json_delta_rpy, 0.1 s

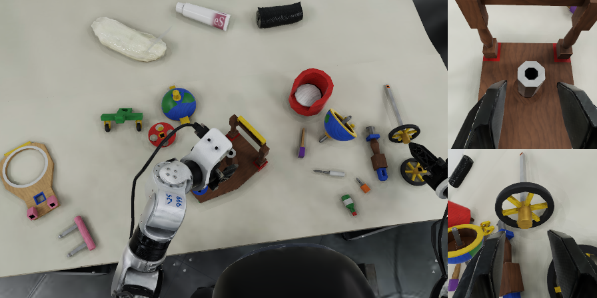R 295 -385 49, 90 12 -42, -23 -68 -69, 35. L 319 12 70, 43 -65 -63, -83 -56 1, 43. Camera 94 49 686, 37 -5 -93, -13 -99 0

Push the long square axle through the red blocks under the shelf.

{"right": {"position": {"x": 2.6, "y": 0.6, "z": -2.2}, "rotation": {"roll": 0.1, "pitch": 0.1, "yaw": -0.1}, "grip": 0.42}, "left": {"position": {"x": 2.4, "y": -2.9, "z": -2.9}, "rotation": {"roll": 0.2, "pitch": 0.0, "yaw": -0.1}, "grip": 0.54}}
